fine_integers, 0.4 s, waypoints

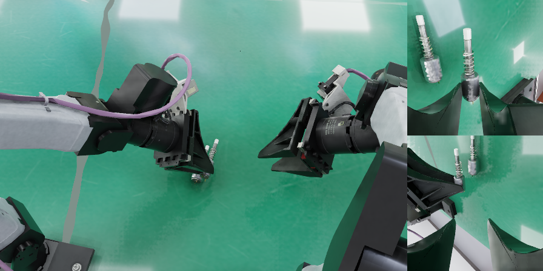R 227 -150 130, 18 72 -67, -7 -67 -74, 38. L 214 -34 73, 30 -66 -69, -8 -74 67, 21. Camera -93 -99 702, 51 11 -86, 21 -98 0
22731,-15002,13006,-23033,1683,-1693,3836,21434,-3387,7291,23702,461,4016,2058

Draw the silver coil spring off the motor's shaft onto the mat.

22763,-12437,11864,-22513,1927,-1392,3850,20256,-6376,8678,23365,589,3720,819
